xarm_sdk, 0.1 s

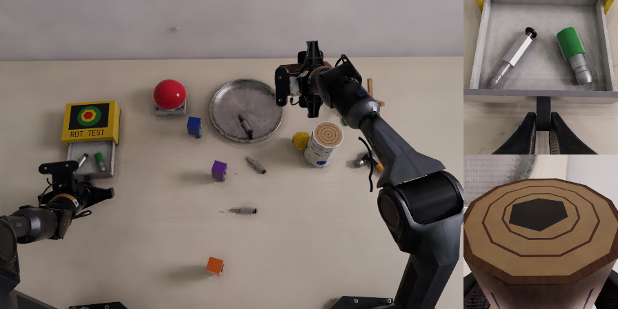R 532 -174 164, 63 7 -77, 77 5 64, 70. L 324 356 24, 63 4 -78, 6 -100 0, 10. Camera 1 1 876, 43 0 -90, -2 -100 0
right.set_servo_cartesian([532.3, -173.6, 164.3, 140.4, -1.2, 94.7])
right.set_gripper_position(597)
left.set_servo_cartesian([324.2, 356.3, 24.3, 179.7, -39.1, 3.8])
left.set_gripper_position(85)

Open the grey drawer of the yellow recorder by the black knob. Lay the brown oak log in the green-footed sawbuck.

right.set_servo_cartesian([542.9, -210.6, 169.7, 139.9, 3.4, 93.6])
right.set_gripper_position(429)
left.set_servo_cartesian([324.1, 356.5, 24.2, 179.8, -39.1, 3.7])
left.set_gripper_position(16)
